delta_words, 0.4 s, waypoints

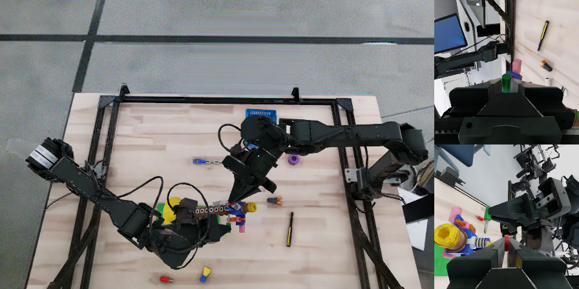R 41 748 192, -59 42 -69, -57 -82 -1, 5. L 20 793 127, 88 43 19, -44 90 1, 11. Camera 1045, 0 91 42, 100 0 0

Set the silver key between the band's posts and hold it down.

R right 4 down 5 near 1 tipaway 0 close 5 L right 0 close 11
